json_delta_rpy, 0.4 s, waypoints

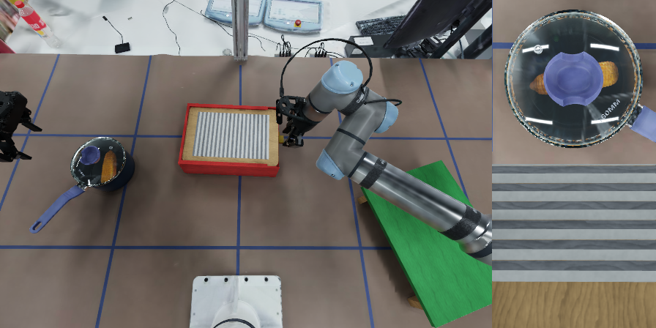R 556 -168 82, 1 26 -97, 100 -5 0, 46. L 456 530 238, 0 0 -100, -100 0 0, 76. Camera 188 -20 788, 36 -1 -93, 0 -100 1

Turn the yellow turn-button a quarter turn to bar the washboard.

{"right": {"position": {"x": -0.3, "y": 5.1, "z": -11.2}, "rotation": {"roll": 0.2, "pitch": 0.0, "yaw": 0.0}, "grip": 0.53}, "left": {"position": {"x": -0.1, "y": -0.2, "z": 0.0}}}
